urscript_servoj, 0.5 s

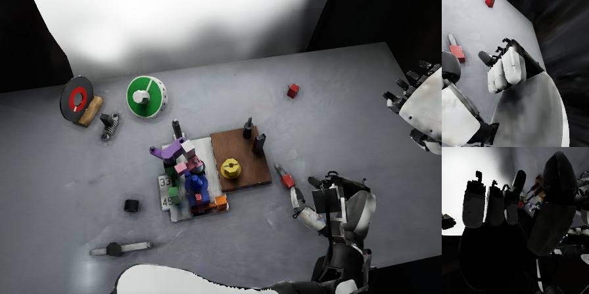R joints -55 -17 47 -12 40 -67, 421 -340 219, 19 19 -96, -82 -51 -26, 34, tips 43 103 69, 46 44 74, 27 74 4, 40 74 -9, 51 73 -27. L joints 37 -135 87 114 56 44, 378 -189 55, 53 36 -77, 43 -89 -12, 31, tips 35 -102 70, 35 -44 71, 12 -75 5, 24 -77 -10, 38 -77 -26. Camera 224 18 640, 42 -7 -90, -16 -99 0
servoj([-0.9580, -0.3051, 0.8238, -0.2151, 0.6915, -1.1617]) # right
rq_move(166) # right
set_thumb([0.043, 0.103, 0.069]) # right
set_index([0.046, 0.044, 0.074]) # right
set_middle([0.027, 0.074, 0.004]) # right
set_ring([0.040, 0.074, -0.009]) # right
set_little([0.051, 0.073, -0.027]) # right
servoj([0.6477, -2.3500, 1.5155, 1.9844, 0.9697, 0.7698]) # left
rq_move(172) # left
set_thumb([0.035, -0.102, 0.070]) # left
set_index([0.035, -0.044, 0.071]) # left
set_middle([0.012, -0.075, 0.005]) # left
set_ring([0.024, -0.077, -0.010]) # left
set_little([0.038, -0.077, -0.026]) # left

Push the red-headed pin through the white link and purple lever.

rq_move(149) # right
set_index([0.046, 0.045, 0.074]) # right
servoj([0.6476, -2.3222, 1.5172, 1.9800, 0.9210, 0.7480]) # left
rq_move(175) # left
set_thumb([0.035, -0.101, 0.070]) # left
set_index([0.035, -0.045, 0.071]) # left
